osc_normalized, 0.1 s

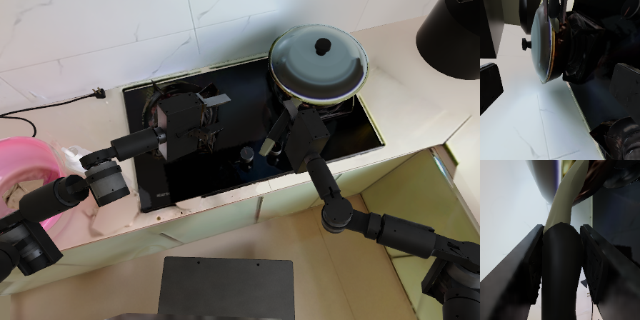R 572 -178 180, 94 31 -15, -19 9 -98, 24. L 526 -4 224, 56 -76 -34, -28 21 -94, 86. Camera 159 -76 832, 37 3 -93, 3 -100 -2

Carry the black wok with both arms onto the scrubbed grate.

[0.000, 0.000, 0.000, 0.000, 0.000, 0.000, 1.00, 0.008, -0.061, -0.008, -0.092, 0.000, -0.016, -1.00]
